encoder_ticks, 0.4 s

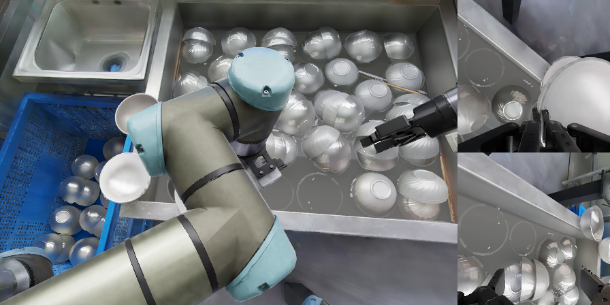R joints 58 -71 98 -81 -65 -55, 485 -346 303, -24 65 -72, -16 70 69, 87. L joints 34 -79 97 -98 -91 -93, 386 -16 356, -12 14 -98, -59 78 18, 4. Camera 246 -47 901, 32 7 -94, 7 -100 -5
2704,1240,3168,1128,1308,1423,87,2432,1147,3150,936,1010,995,4

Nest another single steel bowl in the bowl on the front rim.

2699,1108,3380,713,1094,1553,88,2409,1163,3238,894,1004,966,0
